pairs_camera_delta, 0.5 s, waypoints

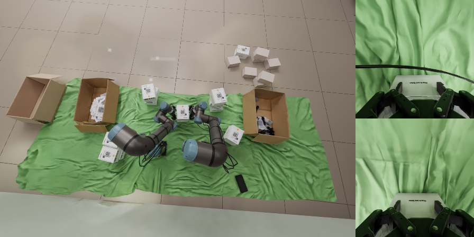R 124 -48 1182, -32 21 92, 1 97 -22, 88. L -19 -45 1185, 33 21 92, -2 -97 23, 88. Camera 1205, -1 -23 -97

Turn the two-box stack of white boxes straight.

R: position x=+18 y=+4 z=+1 rotation rx=+0.0 ry=+0.8 rz=+4.0 | L: position x=-18 y=-2 z=+1 rotation rx=+0.0 ry=+0.4 rz=+2.0
